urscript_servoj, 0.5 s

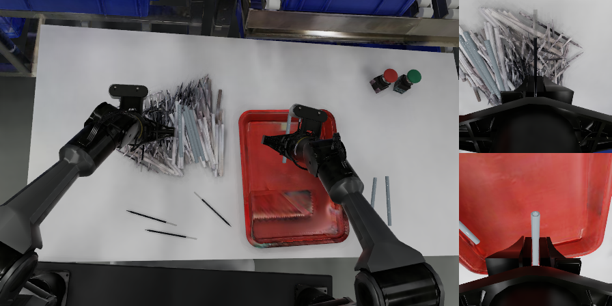R joints 14 103 -60 -3 35 23, 373 -215 72, 33 4 -94, 11 99 7, 8. L joints -28 106 -72 1 47 -28, 362 131 85, 24 -10 -97, -3 99 -11, 3. Camera 149 23 863, 23 -12 -97, 7 -99 14
servoj([0.2442, 1.8036, -1.0553, -0.0487, 0.6035, 0.3956]) # right
rq_move(232) # right
servoj([-0.4807, 1.8508, -1.2563, 0.0150, 0.8231, -0.4967]) # left
rq_move(247) # left

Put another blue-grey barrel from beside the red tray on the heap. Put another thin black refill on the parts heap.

servoj([0.6287, 1.9423, -1.2731, -0.1510, 0.6514, 0.7092]) # right
rq_move(255) # right
servoj([-0.4697, 1.9909, -1.4638, 0.0182, 0.8768, -0.6515]) # left
rq_move(255) # left
